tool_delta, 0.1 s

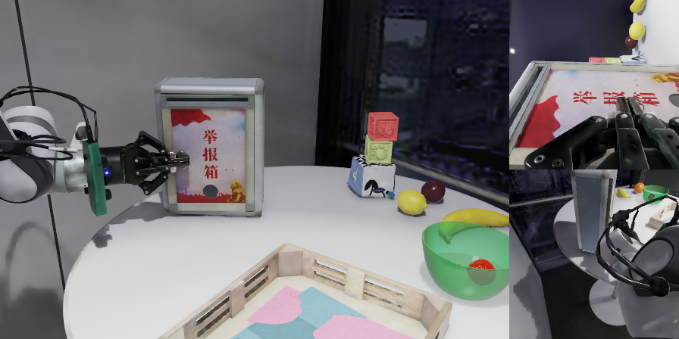R -143 331 892, 97 0 23, 0 100 -1, 6. Camera 473, 0 37 93, 100 0 0

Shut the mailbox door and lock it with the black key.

R500499504503499500494
